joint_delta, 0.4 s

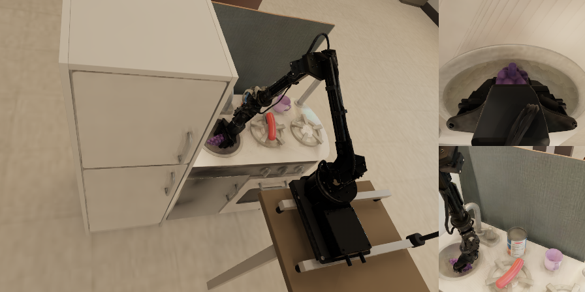R joints 18 56 17 50 23 49, 286 135 -25, -6 27 -96, -98 -19 1, 39. Camera -195 502 700, 49 -39 -78, -21 -92 32

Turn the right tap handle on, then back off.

R505508496501492502513
